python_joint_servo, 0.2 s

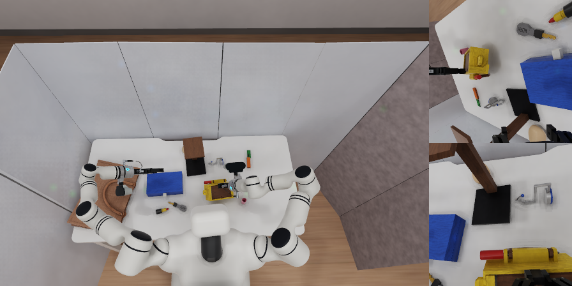R joints 66 76 12 102 43 -37 -82, 352 -63 118, 32 33 -89, 18 -94 -28, 16. L joints -34 -72 -63 -33 43 -80 222, 405 258 198, 28 -76 -58, 22 64 -73, 62. Camera -106 12 1395, 49 -3 -87, -3 -100 2
right.servo_j([1.147, 1.330, 0.215, 1.786, 0.743, -0.640, -1.432])
right.gripper.move(0.016)
left.servo_j([-0.592, -1.261, -1.091, -0.568, 0.749, -1.390, 3.870])
left.gripper.move(0.062)

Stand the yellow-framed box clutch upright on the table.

right.servo_j([0.962, 1.312, 0.259, 1.893, 0.436, -0.636, -1.398])
right.gripper.move(0.000)
left.servo_j([-0.545, -1.172, -1.042, -0.951, 0.834, -1.184, 3.693])
